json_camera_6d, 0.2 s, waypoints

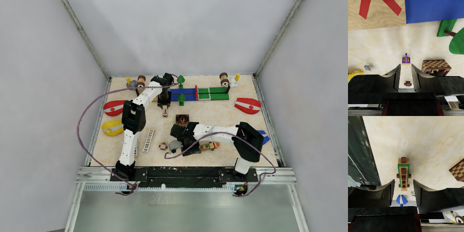R 122 184 939, 5 49 87, -21 -85 49, 54. L -61 -56 1071, 5 33 94, 100 3 -7, 31. Camera 972, -4 -49 -87
{"right": {"position": [0.122, 0.184, 0.939], "rotation": [-0.977, 0.203, -0.061, -0.207, -0.849, 0.486], "gripper": 0.054}, "left": {"position": [-0.061, -0.056, 1.071], "rotation": [0.054, -0.942, 0.330, 0.997, 0.034, -0.066], "gripper": 0.031}}

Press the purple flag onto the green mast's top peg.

{"right": {"position": [0.122, 0.191, 0.949], "rotation": [-0.977, 0.200, -0.071, -0.209, -0.852, 0.480], "gripper": 0.055}, "left": {"position": [-0.060, -0.049, 1.085], "rotation": [0.054, -0.942, 0.330, 0.997, 0.034, -0.066], "gripper": 0.031}}
